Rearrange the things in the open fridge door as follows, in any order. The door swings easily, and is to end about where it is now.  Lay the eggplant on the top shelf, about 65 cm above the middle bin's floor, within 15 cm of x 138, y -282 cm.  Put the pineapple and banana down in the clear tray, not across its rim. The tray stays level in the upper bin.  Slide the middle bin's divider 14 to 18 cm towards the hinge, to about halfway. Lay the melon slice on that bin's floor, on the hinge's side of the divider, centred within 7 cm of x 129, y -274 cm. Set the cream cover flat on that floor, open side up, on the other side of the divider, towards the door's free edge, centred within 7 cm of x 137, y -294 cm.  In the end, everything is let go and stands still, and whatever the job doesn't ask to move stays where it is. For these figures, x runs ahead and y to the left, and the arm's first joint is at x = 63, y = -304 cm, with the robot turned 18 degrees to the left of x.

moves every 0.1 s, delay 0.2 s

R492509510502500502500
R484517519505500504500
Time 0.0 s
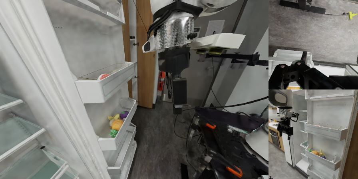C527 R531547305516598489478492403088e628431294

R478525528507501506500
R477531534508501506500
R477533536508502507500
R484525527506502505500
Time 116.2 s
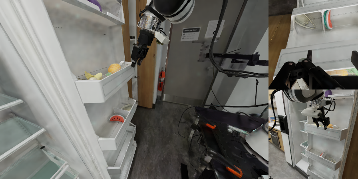C527 R502530373467594513454497411072e617432303

R490538499504499499493
R487531500503499499500
R483535501503499499492
R480537503503499500492
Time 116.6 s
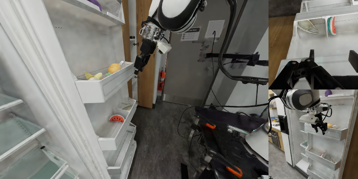C527 R504540372469594517454501411065e615432304

R478543503503499500494
R480535503
R481537502501499500492
R481539503502498501492
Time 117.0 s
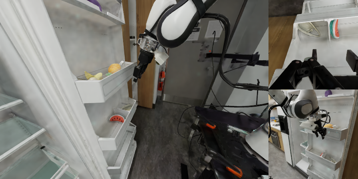C527 R501551373470593520455505411057e609434308

R481544503502498501493
R484536503
R482538505501499501491
R478539507501498502491
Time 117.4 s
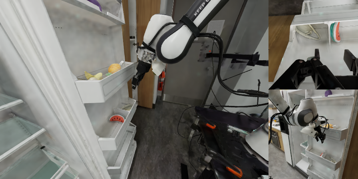C527 R499563372470593521456506410048e601438314

R475543509501498503492
R476534509501499503500
R474537510502499505492
R471539510502498508492
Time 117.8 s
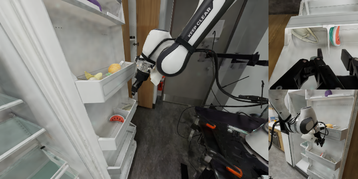C527 R496573372467592522457506410040e594443319

R470545510503498509492
R475537509502499507500
R476541509503498508500
R475542508504498511500
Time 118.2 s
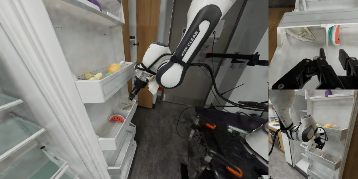C527 R491583372459588523458504409031e585450322

R478535508503498509500
R478541509503498508500
R475544510503498507500
R477536511503499506500
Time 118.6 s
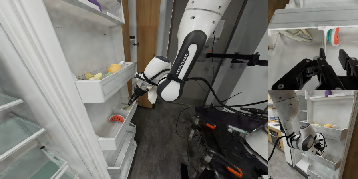C527 R488592372451584524460503408031e577457325

R474538513503499502500
R472536515503499499500
R472530516502499498500
R473527516502499496500
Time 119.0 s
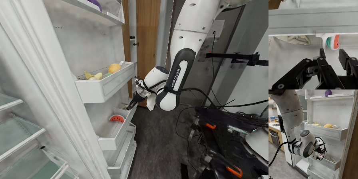C527 R484601372448582524462503408031e571466328

R476526516501499494500
R478524514501499493500
R483519511501499495500
R485518509500499496500
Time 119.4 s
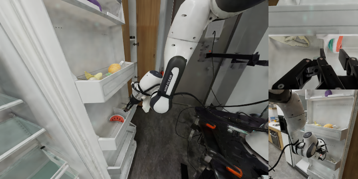C527 R479606375450583524462505408031e567471329

R488519508500499496500
R488519507500499496500
R489518506500499496500
R488518506500499496500
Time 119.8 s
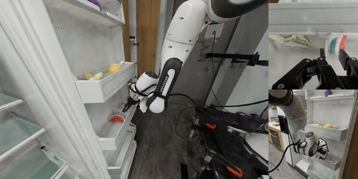C527 R477608377452584524462506407031e566474329

R488519505500498496500
R489518505500498496500
R491516504500499497500
R492513504
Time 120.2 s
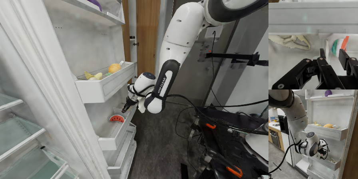C527 R475611377454585524463506407031e565475329

R493512504
R494511503
R494511503
R495509503
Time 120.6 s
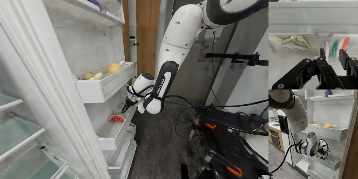C527 R475612377455586524463507407031e564477330

R496507502
R498504502
hold
hold
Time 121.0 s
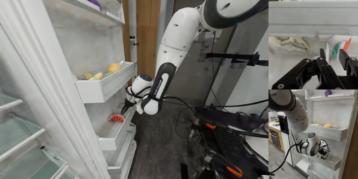C527 R473614378456586524464507407031e564478330

R502498501
R502498500
R501498499
R501498498
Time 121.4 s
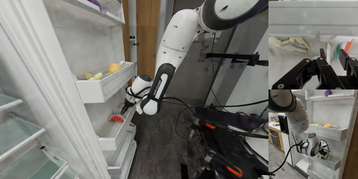C527 R473614378455586524464507407031e564479330

R501498498
R501498499
R501498499
R502498499
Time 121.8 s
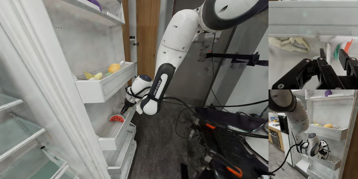C527 R473614378455586524464507407031e563479330

R500498494
R498499489
R495499480499499500500
R494499473
R494499466498499500500
R493498461497499501500
R493498461
